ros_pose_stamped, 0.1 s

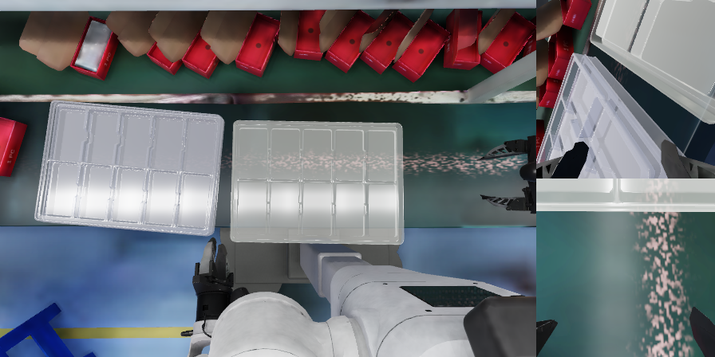R 216 -275 128, 2 47 -88, 100 -2 0, 82. L 71 306 92, 89 4 -46, -42 -35 -84, 48. Camera 156 194 870, 8 0 -100, -1 -100 0
right_pose: {position: {x: 0.2156, y: -0.2752, z: 0.1280}, orientation: {x: -0.694, y: -0.678, z: -0.176, w: 0.169}}
right_gripper: {position: 0.0822}
left_pose: {position: {x: 0.0714, y: 0.3059, z: 0.0918}, orientation: {x: -0.707, y: 0.481, z: -0.417, w: 0.309}}
left_gripper: {position: 0.0478}

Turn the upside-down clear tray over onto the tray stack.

left_pose: {position: {x: 0.0487, y: 0.2611, z: 0.0759}, orientation: {x: -0.640, y: 0.525, z: -0.428, w: 0.363}}
left_gripper: {position: 0.0481}
